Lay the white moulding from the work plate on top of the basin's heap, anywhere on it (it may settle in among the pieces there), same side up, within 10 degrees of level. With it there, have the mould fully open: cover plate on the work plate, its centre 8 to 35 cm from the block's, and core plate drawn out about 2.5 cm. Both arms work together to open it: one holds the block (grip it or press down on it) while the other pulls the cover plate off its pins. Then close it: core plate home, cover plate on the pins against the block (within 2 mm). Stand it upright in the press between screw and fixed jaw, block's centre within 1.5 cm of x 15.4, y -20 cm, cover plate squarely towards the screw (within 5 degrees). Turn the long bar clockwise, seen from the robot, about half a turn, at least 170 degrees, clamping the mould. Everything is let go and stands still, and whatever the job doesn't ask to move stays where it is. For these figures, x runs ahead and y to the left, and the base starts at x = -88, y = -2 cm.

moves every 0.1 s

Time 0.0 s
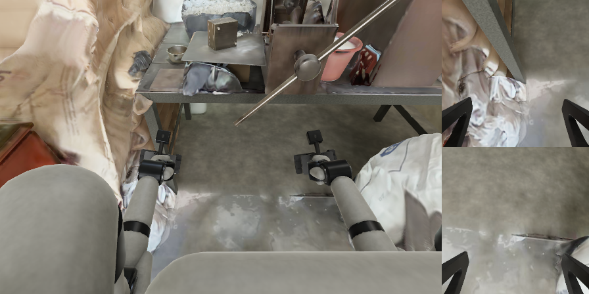C546 R585658382511565575598480503089e577605264 L447657381487565575598522498089e458605264

R500493500e500493500 L500493500e500493500
R498486500e499486500 L500485501e500486500
R498480500e499481500 L500479501e500480501
R498478500e499479500 L500477501e500479500
R498478500e500478500 L500477501e500478500
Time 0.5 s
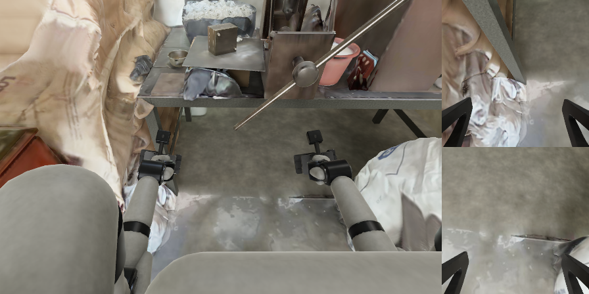C546 R579650385511565575598480503089e570598268 L441649385487565575598522498090e452598267

R499478500e500478500 L500477501e500478501
R499478500e499478500 L500476501e500478501
R499478500e499478500 L500476501e500478501
R498478500e499478500 L499477501e500478501
R498478500e500479500 L499477501e500478501
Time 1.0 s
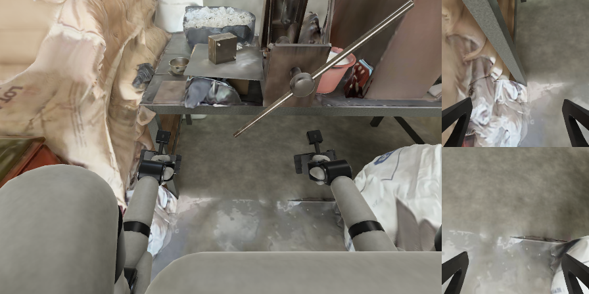C546 R581657385511565575598480503089e573604267 L443655384486565575598522499090e455604266

R499478500e500479500 L500477501e500478501
R499478501e499478500 L500477501e500478501
R498478500e499478500 L500476501e500478501
R498478500e500478500 L500476501e500478501
R499478500e500478500 L499477501e500478501
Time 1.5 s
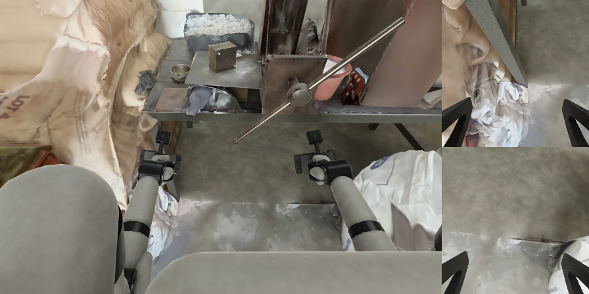C546 R584651387511565575598480502089e576599269 L447650387487565575598522498090e457599269

R499478500e499479500 L499477501e500478501
R499478500e499479500 L500477501e500478500
R498478500e499478500 L500477501e500478501
R498478501e500478500 L500477501e500478501
R499478500e500478500 L500476501e500478501
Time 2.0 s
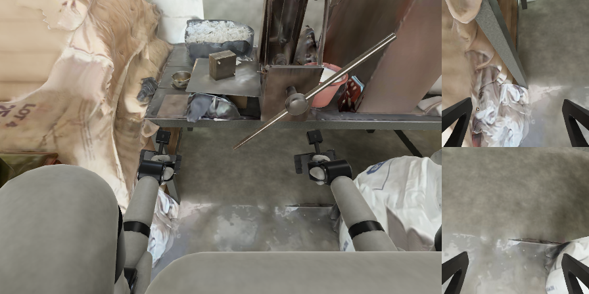C546 R586653387511565575598480503089e579600269 L449652386487565575598522499090e460600268

R499478500e499479500 L499476501e500478501
R499477500e499478500 L499477501e500478501
R498478500e500478500 L500477501e500478501
R498478500e500478500 L500477501e500478501
R499478500e499478500 L500477501e500478501
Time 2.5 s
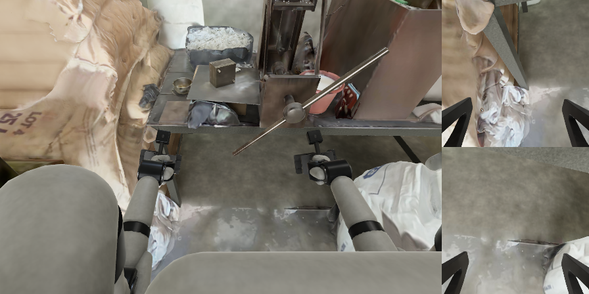C546 R583655387512565575598480502089e574603269 L446654387487565575598522498090e455603269

R499478500e499478500 L500476501e500478501
R499478500e499478500 L500476501e500478501
R498478500e500479500 L500477501e500478501
R498478501e500479500 L500478501e500479501
R499485501e499486500 L500484501e500486501
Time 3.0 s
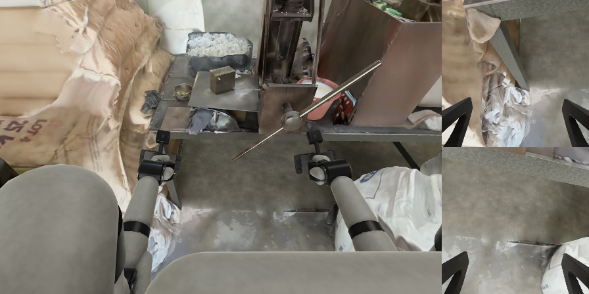C546 R584657382511565575598480503089e576605265 L447656382487565575598522498090e458605264

R499492500e499493500 L499491501e500492501
R498497500e500497500 L499496501e500497501
R498499500e500499500 L500497501e501498501
Re499499500 L500498501e501499501
L500498501
R499498500 L500498501
L500498501
L501498501
R498499500 L501498501
L500498501
L500498501
R499498501 L500498501
R499498501 L500498501
L500498501
hold
R491492494500497501460 L501493498500502499460
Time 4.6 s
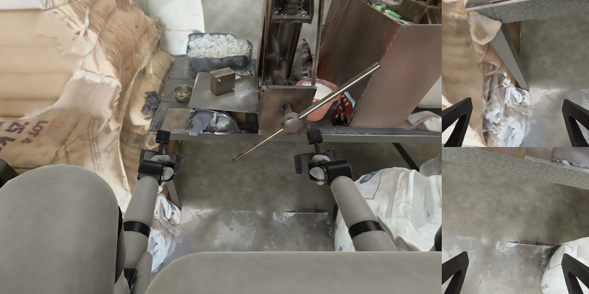C546 R581656385511565575598480503082e573605267 L444656385487565575598522498082e454605267

R482484489500494501460 L501487496500504499460
R475479485500491502460 L501482495500506498460
R473484481498491503460 L501485492500506498460
R474484480498491502462 L500485491500506498462
R482490488499494501479 L500492493499504498479
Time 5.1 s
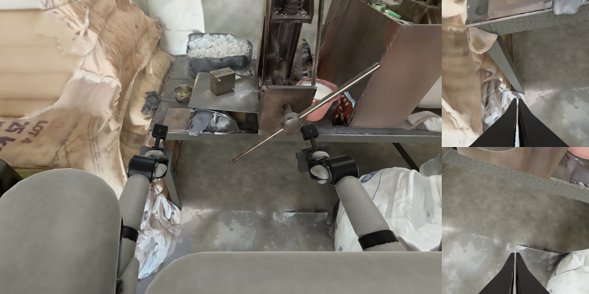C546 R570645380499564577597483516001e578606260 L445647383495564576598519490001e449605263

R482489487499494501500 L499491494499504499500
R478486483498492502500 L502487493499505498500
R471479482499490503500 L501482493500506498500
R483488489499494502500 L500489495500504499500
R483489488499494501500 L500491494499504498500
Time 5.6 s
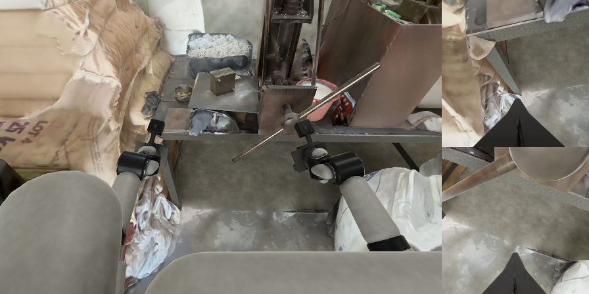C546 R561637374489565576595485527000e581605256 L445641381503564576597517483000e444603260

R477486483499492502500 L502489492499505497500
R470479482500490503500 L500482493500506498500
R482489488499494501500 L501489495500504499500
R483490487498494501500 L501491494499504499500
R478484484498492502500 L502489492499505498500
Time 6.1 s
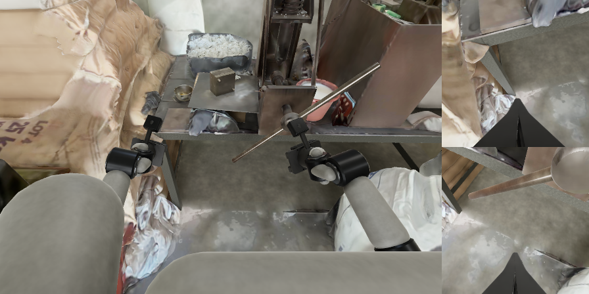C546 R550629368478565573592487538000e584604254 L446635378510564576596514475000e440602258

R471476483500490503500 L501483492500506498500
R482487489500493501500 L501489495500504499500
R483487488499494501500 L502491494499504499500
R478483485499492502500 L502488492499505498500
R470476483500490503500e511491505 L501482493500506498500
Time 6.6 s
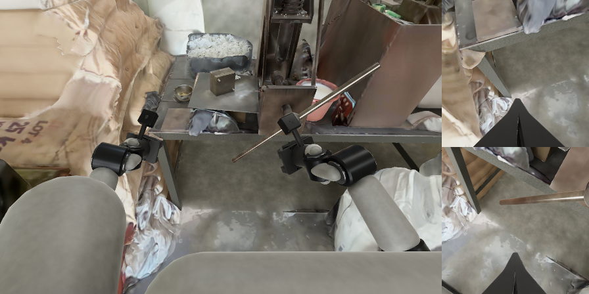C546 R539621360466564569586491550000e588602254 L446627376518563575594512468000e436600255

R483485490500494501500e511491506 L501489495500504498500
R485484491500494500500 L503490494499505498500
R480481487500492501500 L503488492499506498500
R472474484500490502500 L501482492500506498500
R487481493502495499500 L502489494500504499500
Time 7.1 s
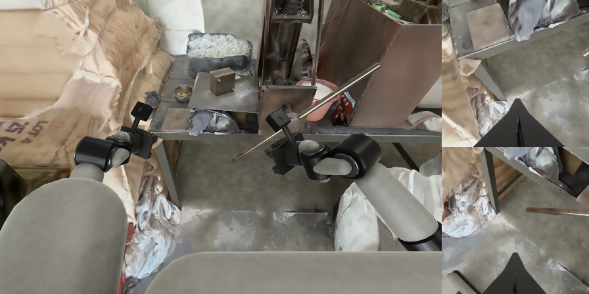C546 R529612354456564563579494561000e596594260 L446620374525562574592509461000e432597254

R486481493502495500500 L503491494499504499500
R479480488500492502500 L503488492499506498500
R476475486501491501500 L502482493500506498500
R488480495502495500500 L501489495500504499500
R487483493501494500500 L504491494499505498500
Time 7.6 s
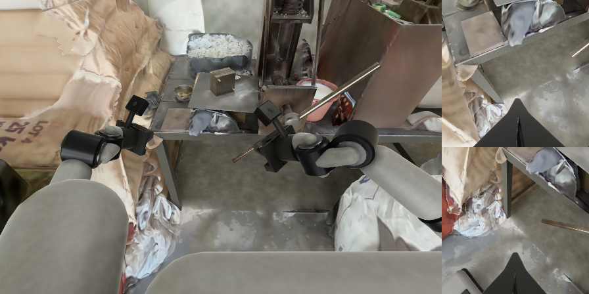C546 R519604348448563558572496570000e604581268 L447614371533561572589507454000e429595253

R481479489501493501500 L504487492499506498500
R475474486501491502500 L502481493500506498500
R486481495502495501500 L502489495500504499500
R486482494501495501500 L502491494499504499500e490490498
R479480487500493502500 L504487492499506498500e488488497
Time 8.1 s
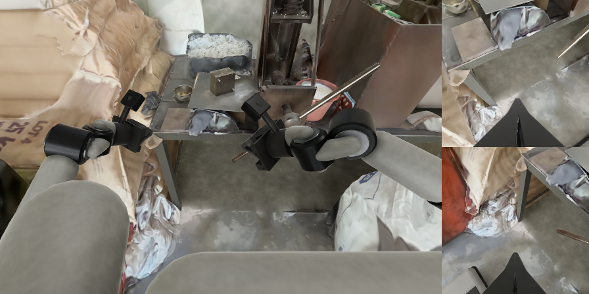C546 R510596341440562550563498578000e606572275 L447608369540561569585504447000e425592252

R474473486501491502500 L501481493500506499500
R484480494502495501500 L503488495500505499500
R483482492501495502500 L504489495500505499500
R478480486500493502500e495487514 L503486493500506498500
R475476486500491502500 L502482493500506498500
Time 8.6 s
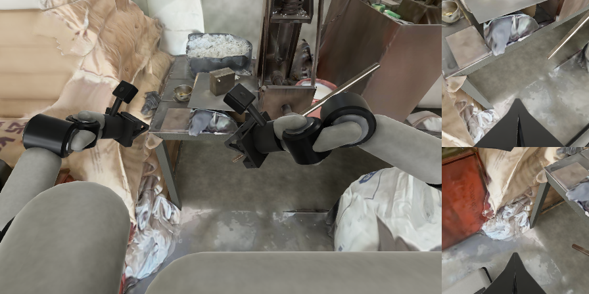C546 R499586335432560543553499585000e605565281 L447600366547559566580502441000e422589251

R483480493501494502500 L504488495500505499500
R486487492500495501500 L504491495500504499500
R487490491499495500500e497483510 L503490496500504499500
R487488492500495501500e498477510 L502490496500503499500e493491499
R491488497501497501500 L503493496500503499500e493491499
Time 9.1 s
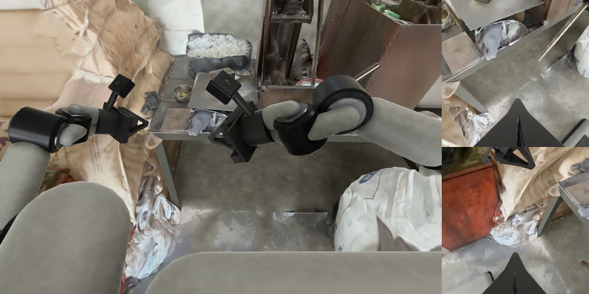C546 R492579331427558537545499589000e603559286 L449596364552558562577500436000e420586251

R493493497 L500494498
R493496497499498500500e499483505 L500496498500502500500
R494495497e501477505 L501496498
R496493500501498500500 L501496498
R496494499 L502496498499502499500
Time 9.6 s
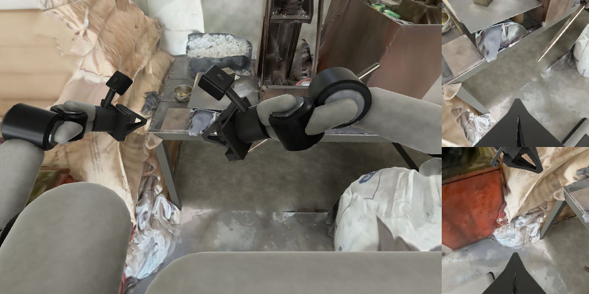C546 R489576329426558534542499591000e602552288 L448594364553558562576501435000e419585250

R495496498500499501500e500481502 L501495498
R497498498e502476501 L501496498
R500497502 L500497499
R501499504 L501499499e496494499
Le496494499
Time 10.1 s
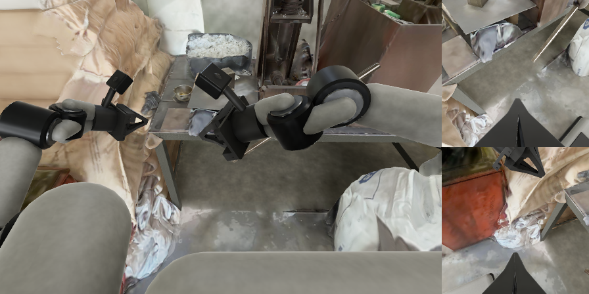C546 R488575329425557534541499591000e602547289 L450593363555558560574499433000e418584250

hold
L497499501
L498499501
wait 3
B505501498
B510502496
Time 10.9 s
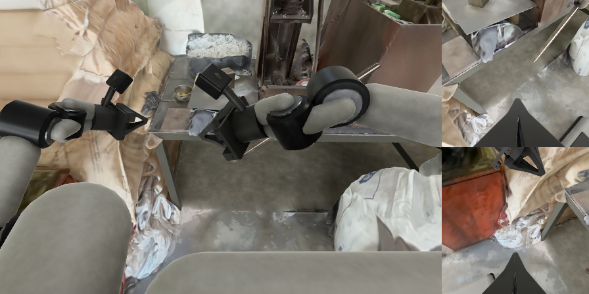C546 R488576329425557534541500591000e602547289 L449593363555558560574499433000e418583251

B514502494
B518503494
B519504493
B519504493
B519504493
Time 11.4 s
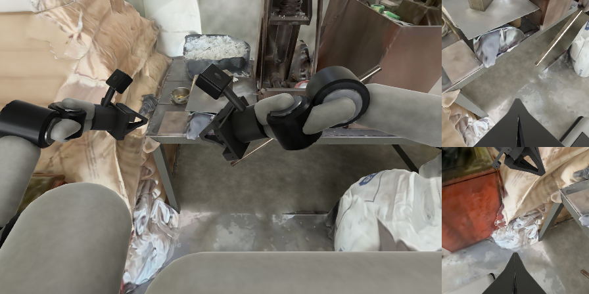C546 R489574330425557535542500591000e603545289 L450591364555558560574500433000e418581252

B519504493
B518504493
B518504493
B518504493
B519504493
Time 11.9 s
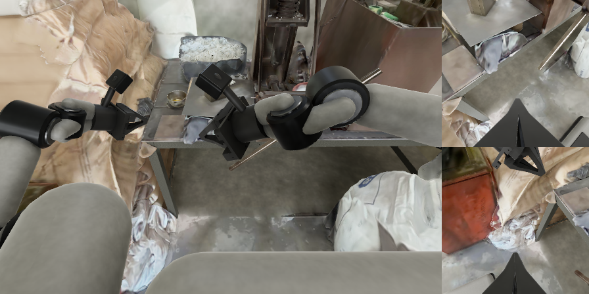C545 R489573330425557534541500591000e604545290 L450591364554558561575499433000e419581251

B519505493
B519505493
B519505493
B519504493
B518504493
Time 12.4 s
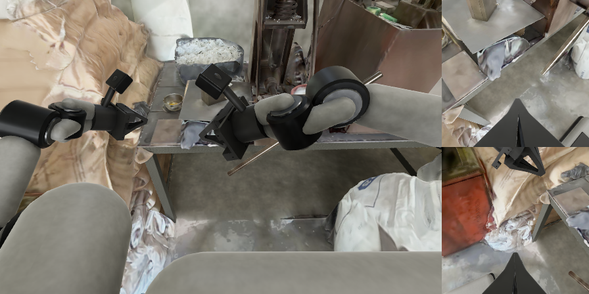C546 R490575329426557535542500591000e604547288 L451593363555558560574499432000e418583251

B518504493
B518504493
B518504493
B519504493
B519504493
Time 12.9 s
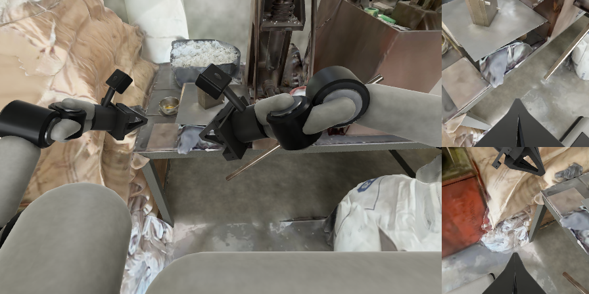C545 R491574330425557534541500591000e605545291 L452591365555558560574499433000e421581252

B519504493
B519504493
B518505493
B518505493
B518505493
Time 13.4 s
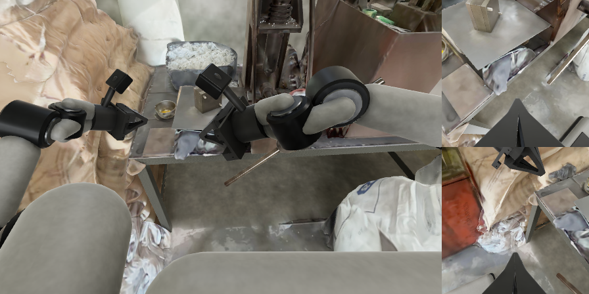C546 R488575329425557535542500591000e602547289 L450592364555558560574499433000e417583251

B519504493
B519504493
B519504493
B519504493
B518504493
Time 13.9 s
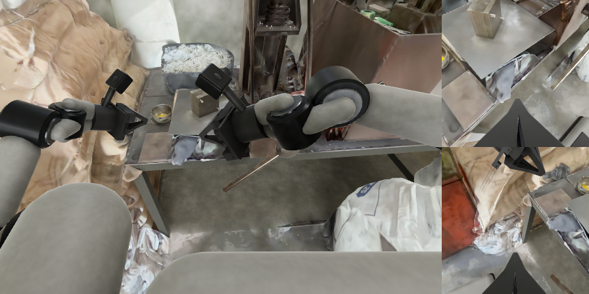C546 R487574325425557534541500591000e601545286 L448591360554558560575499433000e417582247

B518504493
B518504493
B519504493
B519504493
B519504493
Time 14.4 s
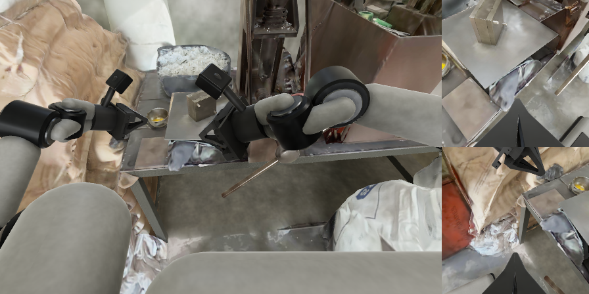C546 R488576328425557534542500591000e602547287 L449593362555558560574499433000e418583250

B519505493
B518505493
B518505493
B518504493
B518504493
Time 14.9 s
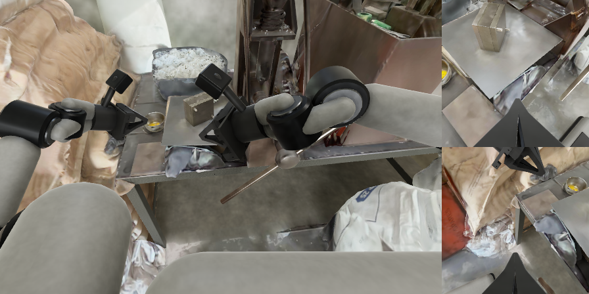C546 R489576330425557534541500591000e604547290 L450593364555558560574499433000e419583251

B519504493
B519504493
B519504493
B519504493
B518504493
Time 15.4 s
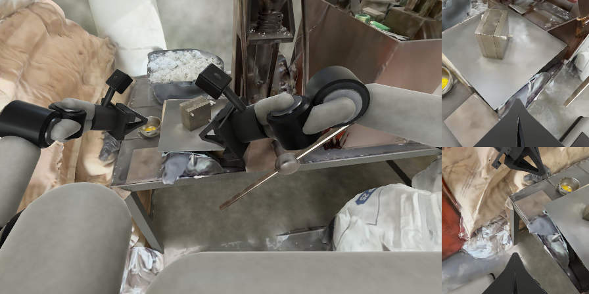C545 R489574332425557534541500591000e604545292 L450591366554558561575499434000e419581253

B518504493
B518505493
B518505493
B519505493
B519504493
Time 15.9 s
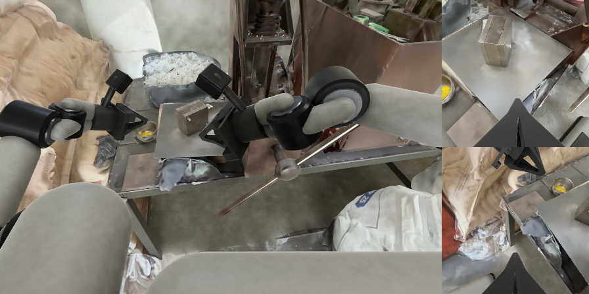C546 R492578328425557534541500591000e606550288 L453596362555558560574499433000e422586249

B519504493
B519504493
B518504493
B518504493
B518504493
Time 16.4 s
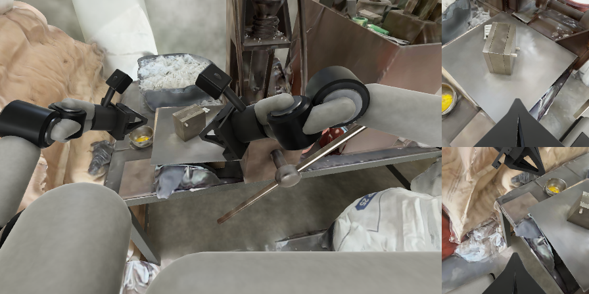C547 R482572326425557533540500592000e597543287 L443589360554558561575499434000e412579247

B519504493
B519504493
B519504493
B519503493
B518503493
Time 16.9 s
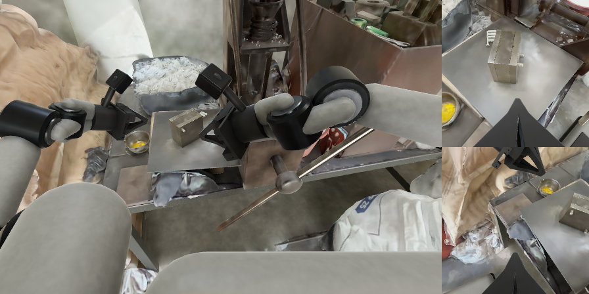C546 R486572332425557534542500591000e600543291 L447589366555558560574499433000e415579253

B518503493
B518503493
B519503493
B519503493
B519503493
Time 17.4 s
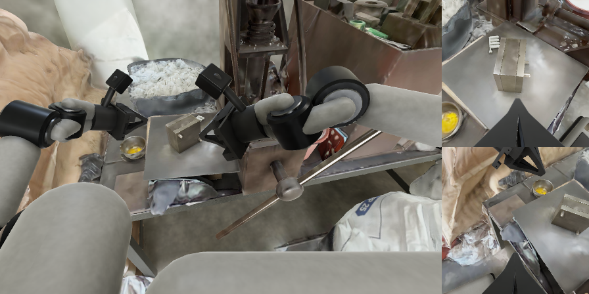C546 R491579327425557534541500591000e605550287 L452596362555558560574499433000e420586249

B519503493
B519502493
B519502493
B519502493
B519503493
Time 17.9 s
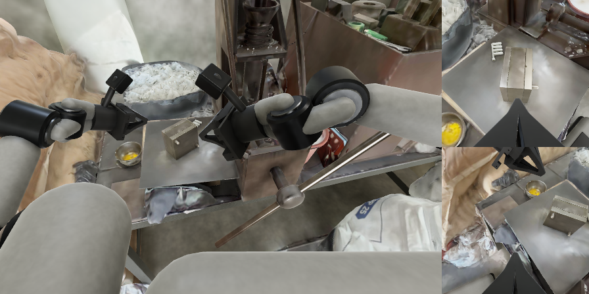C546 R489574328425557534542500591000e603545288 L450591363555558560574499433000e418581250

B519503493
B519503493
B519503493
B519502493
B519502493
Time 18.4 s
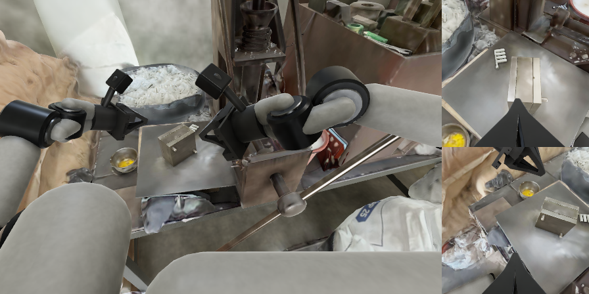C546 R490575329425557534542500591000e604547288 L451593363555558560574499433000e419583251

B519502493
B519503493
B519503493
B519503493
B518503493
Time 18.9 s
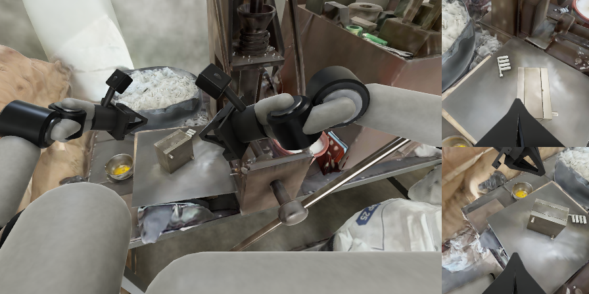C546 R487577328425557534541500591000e601549288 L448595363555558560574499433000e416585250

B518503493
B518503493
B519502493
B519502493
B519502493
